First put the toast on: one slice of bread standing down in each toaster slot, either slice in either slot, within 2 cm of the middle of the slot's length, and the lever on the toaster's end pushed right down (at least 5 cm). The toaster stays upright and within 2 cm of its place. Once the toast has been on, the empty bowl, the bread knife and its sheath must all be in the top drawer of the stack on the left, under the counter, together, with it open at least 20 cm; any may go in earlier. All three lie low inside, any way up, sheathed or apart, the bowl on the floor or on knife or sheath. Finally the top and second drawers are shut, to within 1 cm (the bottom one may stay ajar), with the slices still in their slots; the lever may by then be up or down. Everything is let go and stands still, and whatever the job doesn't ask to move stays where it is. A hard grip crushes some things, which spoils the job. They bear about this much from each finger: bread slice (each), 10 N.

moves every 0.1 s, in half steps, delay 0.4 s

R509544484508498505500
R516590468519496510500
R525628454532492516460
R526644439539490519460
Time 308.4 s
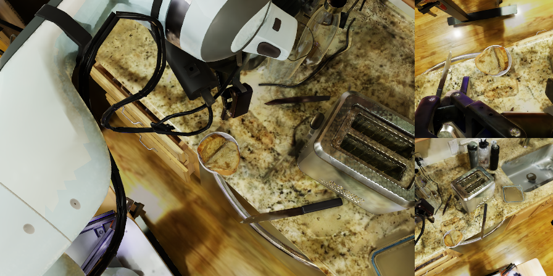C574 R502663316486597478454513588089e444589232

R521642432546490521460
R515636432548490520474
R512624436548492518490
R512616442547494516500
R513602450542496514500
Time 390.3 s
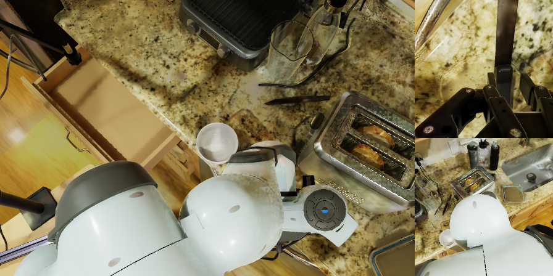C574 R563751280515598513496487599035e483602248

R502504499
hold
R498500501500500500466
R498500501500500500466
R499500498500500500466
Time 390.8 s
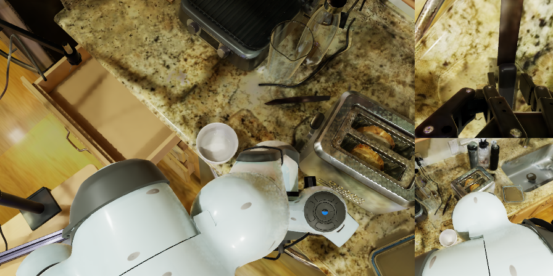C574 R565753280517598514495487599035e486604249

R499500498501500502479
R499500498500500500480
R499500498500500500480
hold
hold
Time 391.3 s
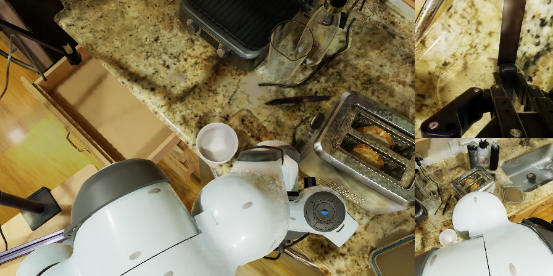C574 R565753280517598514495487599021e486604249

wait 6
R497476499
R497452499
R474406488498508505490
R450360481495514510490
R401348476491528521490
R391374477493526520490
R353388468488536526490
R323414467477548530490
R301426466468560534490
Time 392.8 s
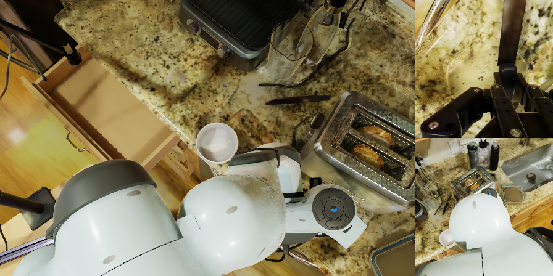C574 R565745277515598510499490600021e480601247

R289448486462562529490
R289466501459560526490
R296494522458552518490
R307516533460548513490
R319536552466540506490
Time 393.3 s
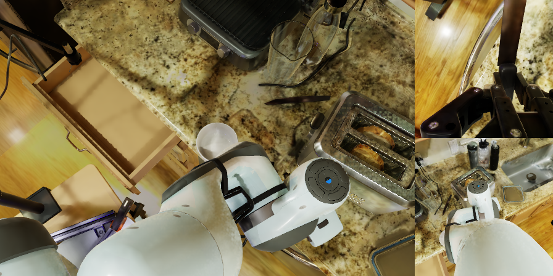C574 R538728274495600495528506596021e460591232

R326548566474534504490
R339560578480526499490
R349572587486522497490
R362582599493516494490
R369588605499510492490
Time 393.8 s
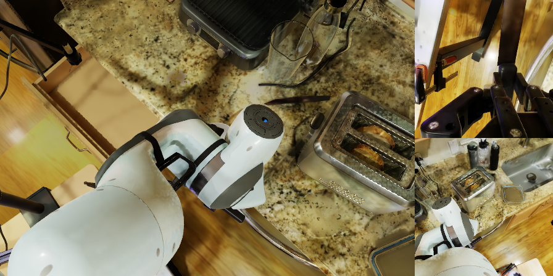C574 R500730282478595477552531579021e452590232

R378588608506506487490
R384584612510502486490
R394578611514498486490
R401572606516496485490
R415568598516494485490
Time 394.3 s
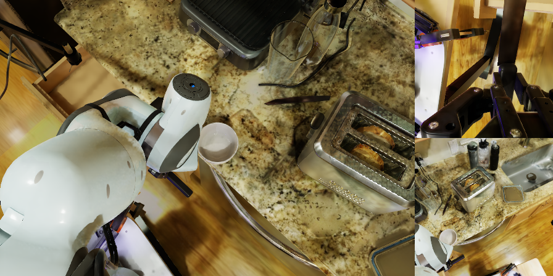C574 R471743301478595476560532573021e453592245

R425564590517492483490
R436560584517492483490
R442558578517492483490
R450556570516490481490
R456556566516490481490
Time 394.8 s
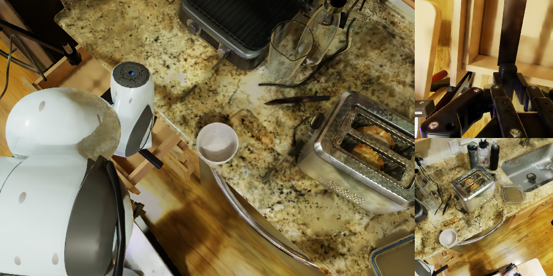C574 R451757321487598487559518579021e453598262

R471564547511494485490
R482572532508496488490
R498582518503498492490
R507588512502500493490
R510590509
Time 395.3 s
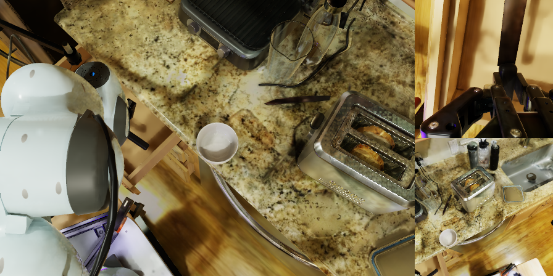C574 R438767335496600499555503584021e448607275

R507590508
R505580509
R503572507
R503546507
R503524507
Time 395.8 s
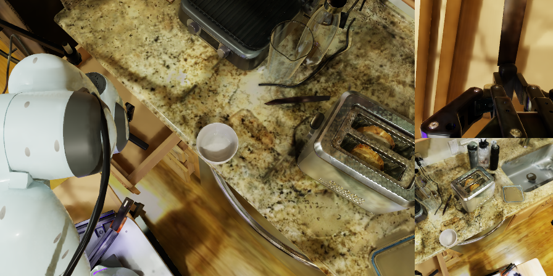C574 R437781337498600501553500585021e444617286

R504510505
R503504503
hold
hold
hold
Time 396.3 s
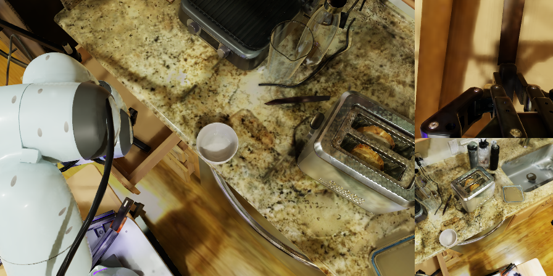C574 R437792337499600501553500585021e442626293

hold
hold
hold
R502500499500500500515
R502500499500500500515
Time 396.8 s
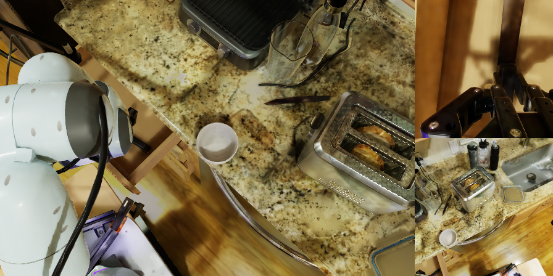C574 R437792338501600501554499584021e440627293

R500500500500500500515
R500500500500500500509
hold
hold
hold
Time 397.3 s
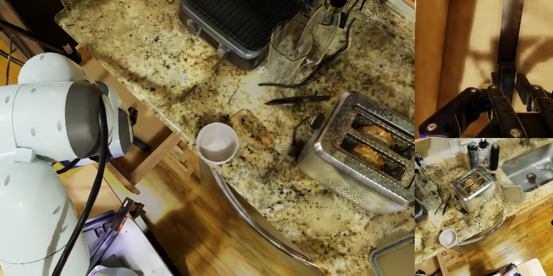C574 R437792338501600501554499584031e440626293

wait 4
R500480500
R500460500
R500440500
R499420498
R505374468497472510500
R511340440494446519500
R516354434496448519500
R542344431498448518500
R544378436500460511500
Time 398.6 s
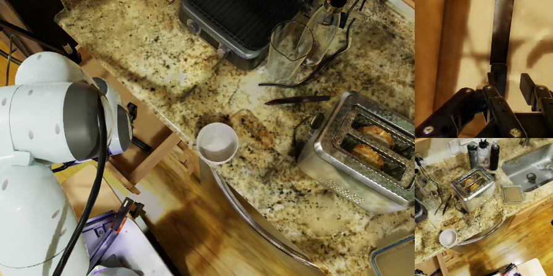C574 R437788340501600503553497585035e442623291

R541376433500456511500
R533400440499462509500
R552378440500460511500
R578358440499458509500
R611344447501464504500
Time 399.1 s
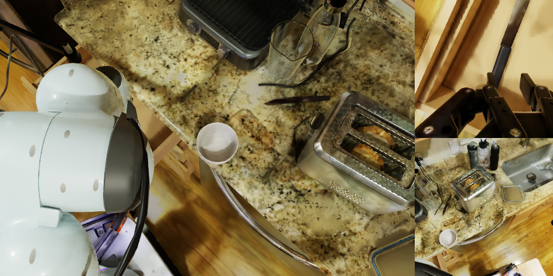C574 R440766334488599501526502597035e457607274

R639340454503472497500
R655358469501484487500
R655374486502492482500
R658402511502498478500
R667428524503500473500
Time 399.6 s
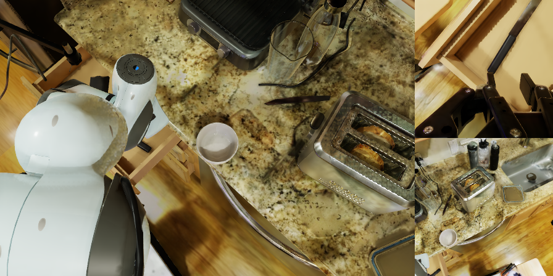C574 R452745329479598498503503600035e457596254

R674458535504502471500
R675478545503504469500
R672504559507500467500
R670526570509496467500
R663548573509488467500
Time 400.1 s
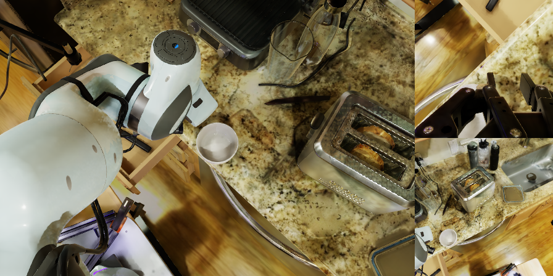C574 R485725330495600500500500600035e449591243

R658562573507480467500
R641570568503474469500
R628572567501470468500
R606572560498470471500
R591570553495470474500
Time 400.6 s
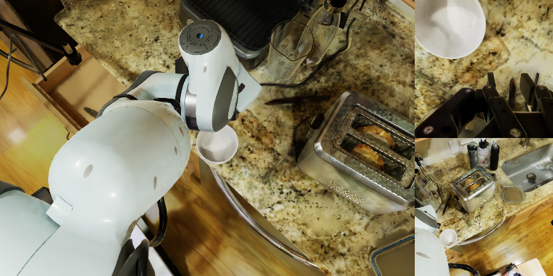C574 R520725338524597505496496600035e464595248

R558546540495480482500
R535520530498488490500
R517500521500494494500
R509486514
R507482508
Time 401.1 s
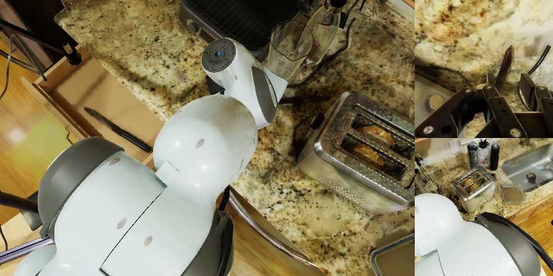C574 R542740346541591511477499597035e482606259

R506484504
R505488502
R504490499
R500492496
R500494496
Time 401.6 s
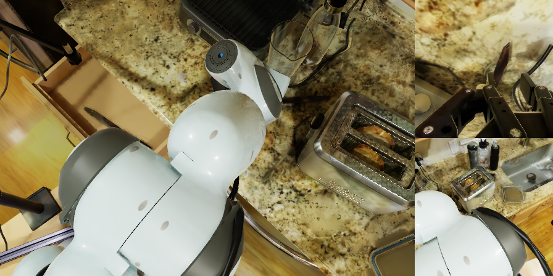C574 R544742349543590512473500596035e485609262

R500494496
R500494494
R498496494
R498498494
R497500493
R495500493
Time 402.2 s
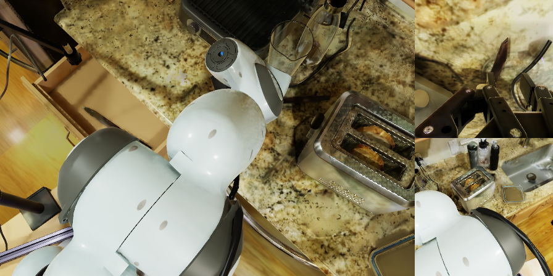C574 R545741350543589513472500596035e485609262

R496502495
R496500495
hold
hold
hold
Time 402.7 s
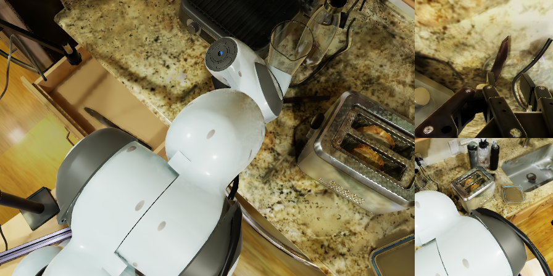C574 R545741350544589512473500596035e484609262

hold
hold
hold
R508524503
R513546506
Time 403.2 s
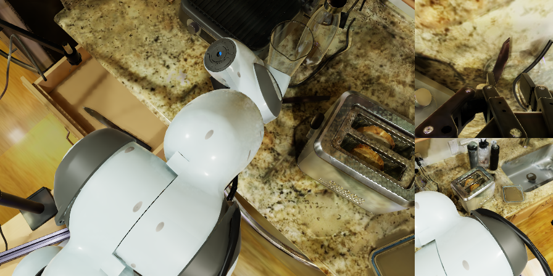C574 R545741349544589512473501596035e484609262

R517566511
R517582517
R518582525
R518576532504498505500
R517558534504496505500
R514540531506496504500
R511528530505496502500
